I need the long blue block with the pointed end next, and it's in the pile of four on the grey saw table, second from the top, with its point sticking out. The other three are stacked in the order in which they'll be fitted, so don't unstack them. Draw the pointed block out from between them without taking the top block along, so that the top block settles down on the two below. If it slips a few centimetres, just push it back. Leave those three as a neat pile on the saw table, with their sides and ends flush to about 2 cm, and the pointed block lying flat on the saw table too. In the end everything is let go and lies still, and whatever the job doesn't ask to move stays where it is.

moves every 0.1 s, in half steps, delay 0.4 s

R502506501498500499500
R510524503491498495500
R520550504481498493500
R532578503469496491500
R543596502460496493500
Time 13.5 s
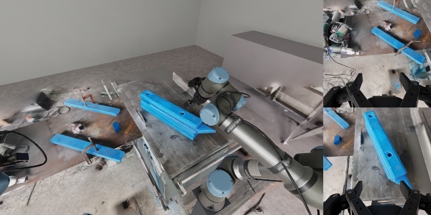C542 R544653419479589540589500546087 L351647322475586544590504543088

R556612500451496496500
R564618494446498505500
R573620486441502516500
R576618480442506529500
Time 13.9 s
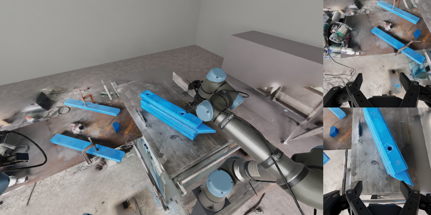C542 R548663420483595527588503548087 L351647322475586544590504543088

R576610480443512540500
R576598482450518550500
R577584487458526559500
R579572494469536564500
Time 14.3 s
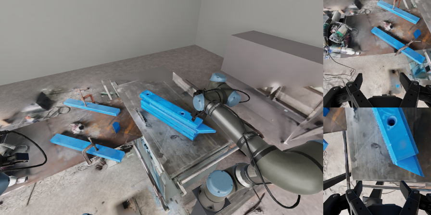C542 R558682419480598498587519546087 L351647322475586544590504543088

R581564500479544567500
R585556508488548563500
R588550511496550557500
R590544513501552548500
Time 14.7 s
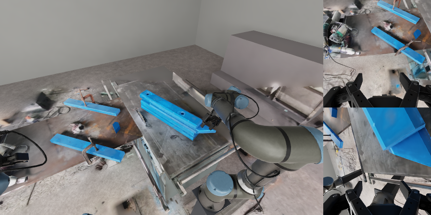C542 R572701415450582471579556524087 L351647322475586544590504543088

R586538512505550541500
R576534509505542533500
R559526504506532523500
R537518502502520513500
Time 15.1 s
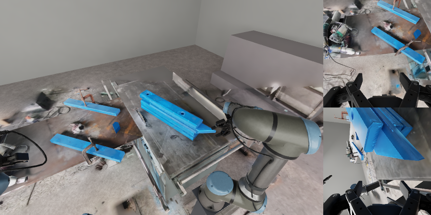C542 R590712416413548488549587496087 L351647322475586544590504543088

R516506501501510504500
R504504499
R500500500
hold
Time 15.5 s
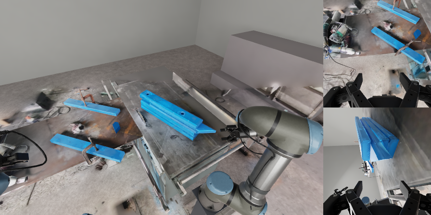C542 R603718418406531512529595489087 L351647322475586544590504543088

hold
L499498504500502500500
L496492515499508504500
L492482535496516507500
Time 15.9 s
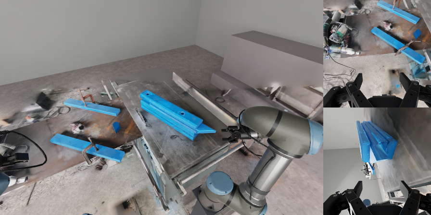C542 R604719418406529515528595488087 L351647322475586544590504543088

L487472559495526511500
L487466582494534513500
L488462607493542517500
L497462634494546519500
L507466662494552521500
L527474689495558524500
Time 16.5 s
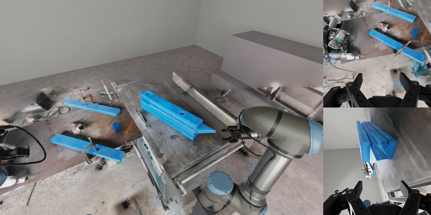C542 R604718418406529515528595488087 L350644330477586545594509532088

L553482715494564527500
L586494737497566530500
L627508753499568531500
L672524762502568530500
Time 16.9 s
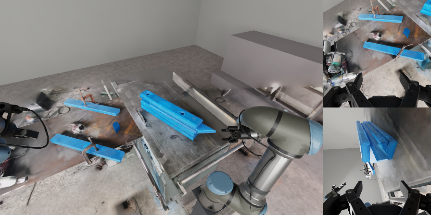C542 R604718418406529515528595488087 L350638355480585548598522501088

L625520667501544519500
L654530661503544520500
L706544674506552523500
L687542652505546520500
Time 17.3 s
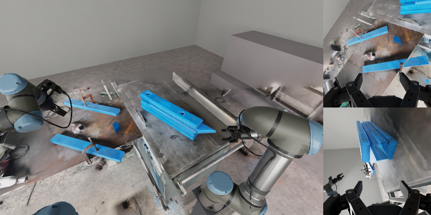C542 R604718418406529515528595488087 L367637399486583554584539462088

L709552629505544518500
L764566626508550521500
L737560608508544517500
L744568576510540517500
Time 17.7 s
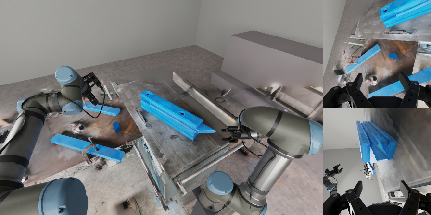C542 R604718418406529515528595488087 L395643428492581558565549441088

L789582560512544518500
L757574547510540515500
L749578517509538513500
L778586495513540514500
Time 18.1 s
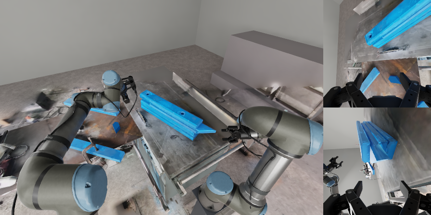C542 R604718418406529515528595488087 L439654452501578563538558428088

L748576492511534513500
L723574470509530511500
L733580450509532511500
L705572453508530509500
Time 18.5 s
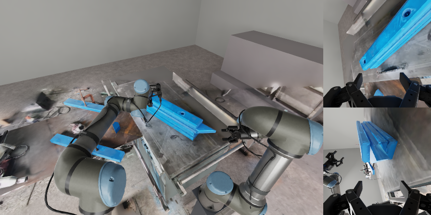C542 R604718418406529515528595488087 L488669459510574567512566426088

L672566445509524507500
L666562437510524507500
L701576416512528508500
L642556433509520507500
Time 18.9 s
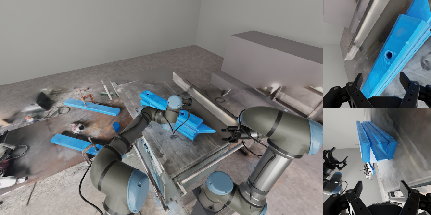C542 R604718418406529515528595488087 L535684453520570568490571430088

L583536457503512503500
L537516481
L509504496
hold
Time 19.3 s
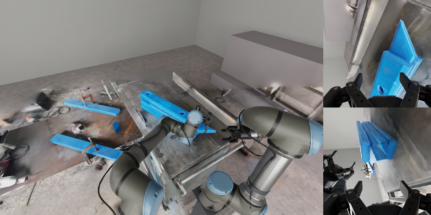C542 R604718418406529515528595488087 L566696441527567569477574437088

hold
hold
hold
R494502507 L500500500500500500460
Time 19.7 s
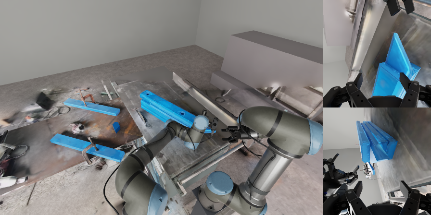C542 R604718418406529515528595488087 L573699437529567568474574438088

R490504512501500502500 L499502502500500500460
R485506515 L499502502500500500460
R485506515 L499502502500500500460
R485506515 L499500502500500500460
R485506515499500502500 L499502502500500500460
R485508515 L499502502500500500467
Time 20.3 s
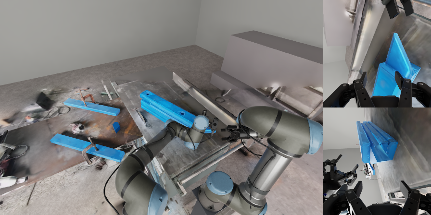C542 R603719419405529515527596489087 L573699437529567568474574438061

R483508514499500504500 L499504502500498500484
R485508515 L499502502500498500494
R488506513 L499502502
R488506513
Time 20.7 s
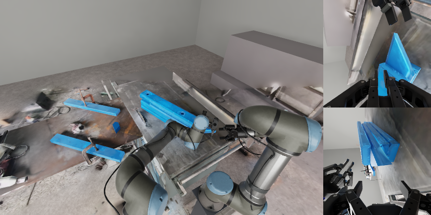C542 R600719422405528515527596489087 L573699437529567568474574438012

R486506513501500502500 L502502501
R483508514
R485508515501500504500 L501502502
R485508515
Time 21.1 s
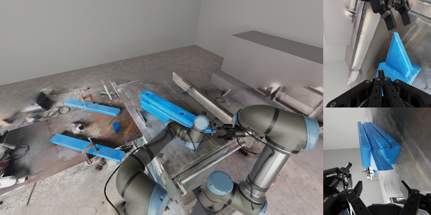C542 R598720425405527515525596489087 L573700438529567568474574438000

R485508515 L499502502
R485506516 L499504502
R485508515499500502500 L499504502
R485508515 L499504502
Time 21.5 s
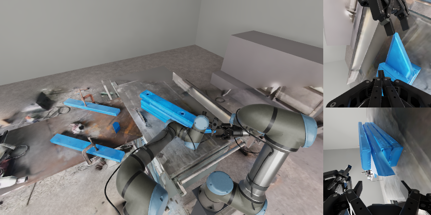C542 R595721427404525515524597490087 L573700438529567568474574438000

R488506511
R486506513499500502489 L498502506
R486506513499500504489 L500506506
R488506511499500504489 L500506506
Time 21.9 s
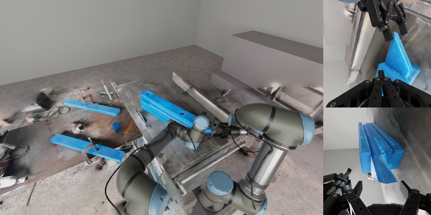C542 R592722430404524515523597490087 L573701438529567568474574438000

R491506508499500502493 L499504502
R493504509500500500493
R494504507500500500460
R498504501500500500460
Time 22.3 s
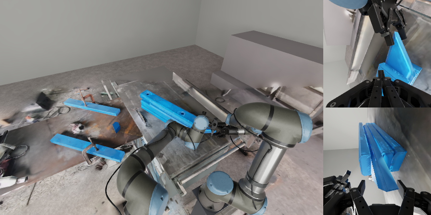C542 R590723432404523515522597490076 L573701439529567569474574438000

R500504500500500500460
R501500502500500500460
R501500502499500502460
R501500502499500502460
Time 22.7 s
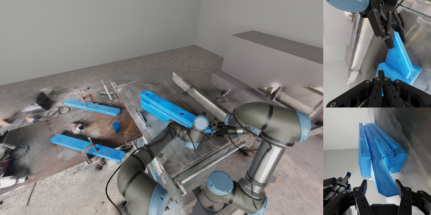C542 R588723433404523515521597490068 L573701439529567568474574438000

R501500502500502500460
hold
hold
hold
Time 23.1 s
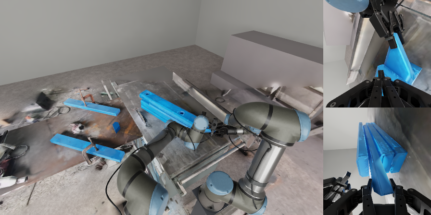C542 R588724433404523515521597489044 L573702439529567568474574438000

hold
hold
hold
hold
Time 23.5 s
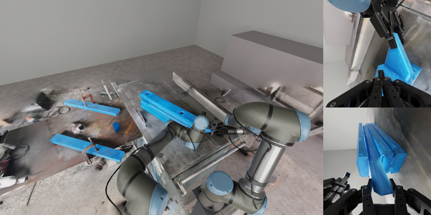C542 R588724433404523516521597489044 L573701439529567568474574438000

hold
R500494500
R500488500499500502490
R498482499
R499478502499500504490
R499478502499500504490
R499484502
R498486501499500504490
R498482501
R499478504499500504490
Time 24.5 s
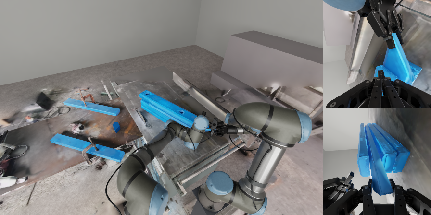C542 R588720433404521516519597488042 L573701439529567568474574438000

R499482502
R498482501499500504490 L499500502
R498480501
R497478503499500504490 L497500503
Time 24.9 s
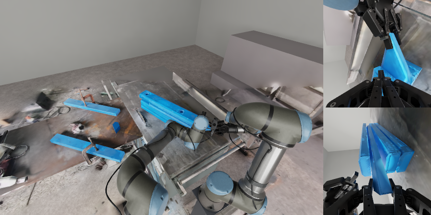C542 R588717433403519516517598487040 L573701439529567568474574438000

R499484504
R497484503 L497500503
R497482503499500502490 L497500503
R495480503499502504490 L494500505
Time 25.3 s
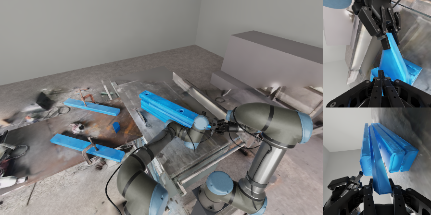C542 R588714434403517516515598486038 L573701439529567569474574438000

R497482503 L494500505
R498484501 L494500505
R500488500 L494500505
R501494496499498502490 L494498505
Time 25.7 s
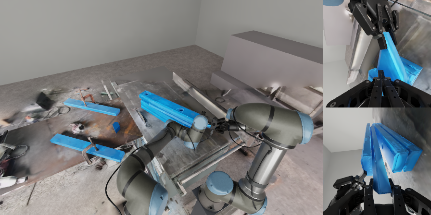C542 R588711434403516516514598486037 L573701440529567568474574438000

R504498495 L497496503
R504500493 L498496501
R504500493 L500496500
R504498493 L500496500
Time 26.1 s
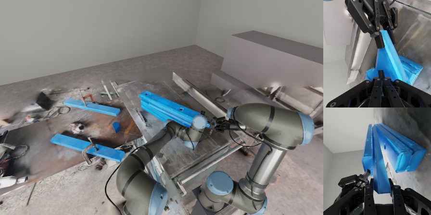C542 R588708434403515517512598485035 L572701441529567568474574438000

R504498493 L500496500
R504498493 L500496500
R502498492500502500490 L499494502
R502496492 L499494502
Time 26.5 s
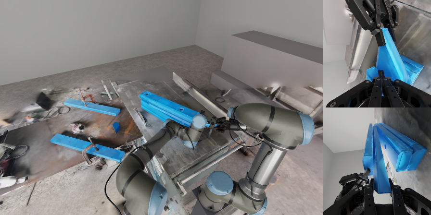C542 R588708434402514516512598485035 L571701441529567569474574438000

R502496492 L499494502
R504498493
R504498493 L500496500
R504498493 L498496501
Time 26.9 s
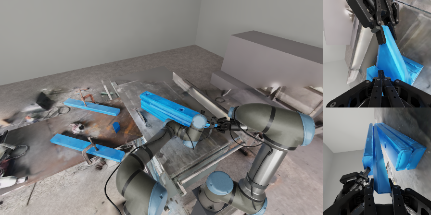C542 R589707432402514517512598485035 L571700441529567568474574438000

R504496493 L498494501
R504496493 L498494501
R504496493 L498496501
R504496493 L499496502
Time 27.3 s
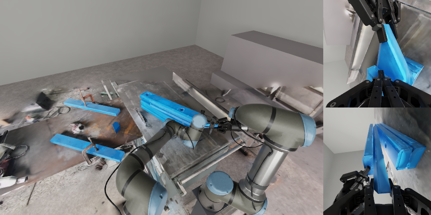C542 R590707431403514518511598485035 L571700441529567568474574438000

R505496491 L499496502
R502496492498500499490 L499496502
R502496492 L498500499
R502498492 L498498499
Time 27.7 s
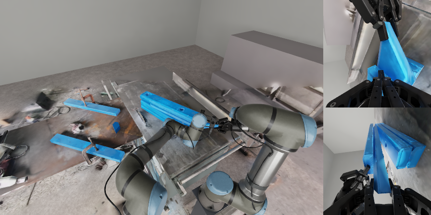C542 R590706430403514518511598485035 L571699441529567568474574438000

R505498491
R503498490 L500498500
R503496490 L499496502
R503496490 L499494502
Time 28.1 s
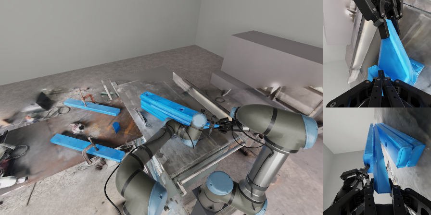C542 R591705430403514518511598485035 L571698441529567569474574438000

R502498492
R504498493
R504498493498500499490 L500498500
R505496491 L500496500
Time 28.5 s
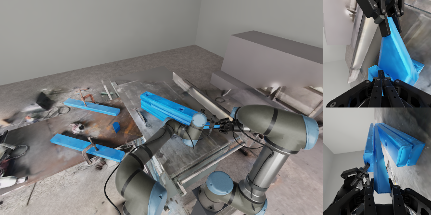C542 R591705429403514518511598484035 L571698441529567568474574438000

R502496492 L500494500
R503498490 L500494500
R502498492 L500494500
R502498492 L500494500
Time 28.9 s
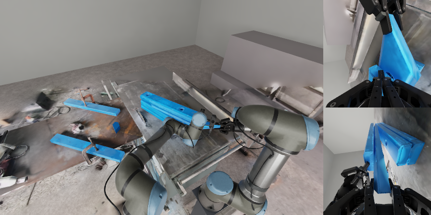C542 R592704427403514518511598484035 L571697442529567568474574438000

R500498494 L500496500
R502498494500500500490 L498496501
R502496492 L498496501
R502498492
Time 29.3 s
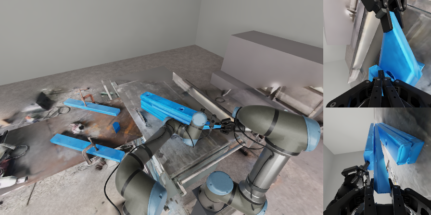C542 R593703427403514518511598484035 L571697442529567568474574438000

R500500494
hold
hold
R501500496
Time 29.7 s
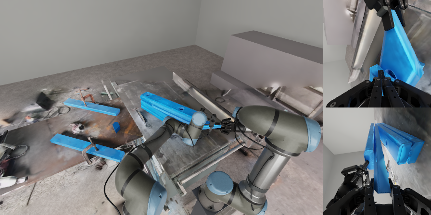C542 R593703426403514519511598484034 L570696442529567569474574438000

R504500495
R506500493
R506500493
R506500493 L500500500
R506500493
R508498494498500499490 L500498500
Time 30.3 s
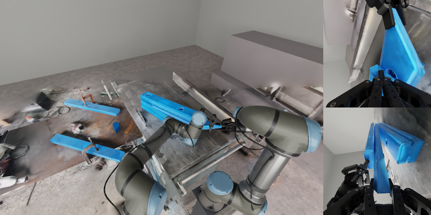C542 R594702425403514518511598483034 L570696442529567568474574438000

R507496496
R506496495 L500496500
R506494495 L500494500
R506494495499500498490 L499494502
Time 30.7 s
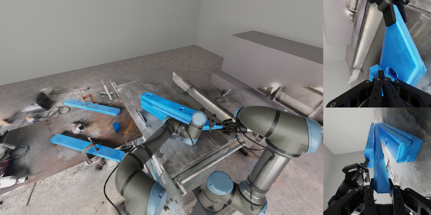C542 R595702424403514518511598483034 L570696442529567568474574438000

R506494495 L499492502
R506494495 L499494502
R504496493 L498496501
R504494493 L498496501
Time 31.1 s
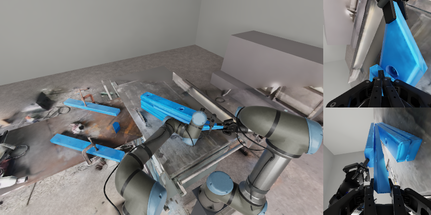C542 R596701423403515519512598483035 L570696442529567568474574438000

R504494495 L498496501
R506494495499500498490 L500496500
R506492495 L499496502
R506494493 L499496502
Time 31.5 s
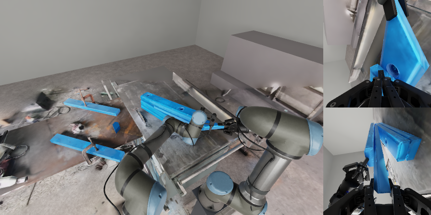C542 R597700423403516519512598482035 L570694442529567568474574438000

R506498493
R507500496
R507500496
R509502492 L500504500
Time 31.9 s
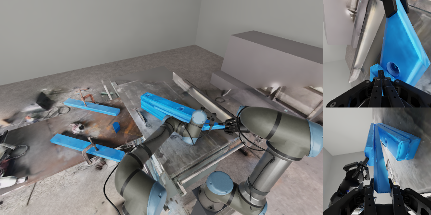C542 R597699422403517519513597482035 L570694442529567568474574438000

R509502492 L501504498
R509502492 L501506498
R508500494 L501506498
R508502494 L502504501
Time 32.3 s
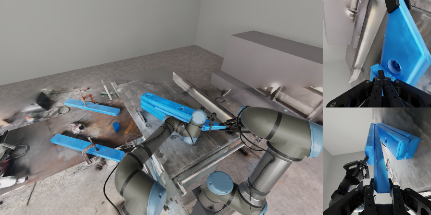C542 R599699421403517519514597482035 L570693442529567569474574438000

R508502494
R506502495 L502504499
R506502495 L501506498
R506502495 L501506498
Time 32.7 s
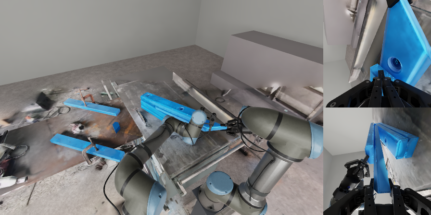C542 R600699419403517519514597482035 L570694442529567568474574438000

R506504495 L501504498
R503502497 L502502499
R503502497
R503502497 L502502499
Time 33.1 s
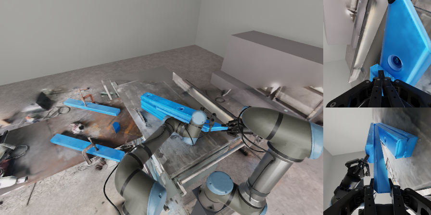C542 R601699419403517519514597482035 L570695442529567569474574438000

R505504497 L500504500
R505504497 L500504500
R506504495 L500506500
R504502495 L500506500
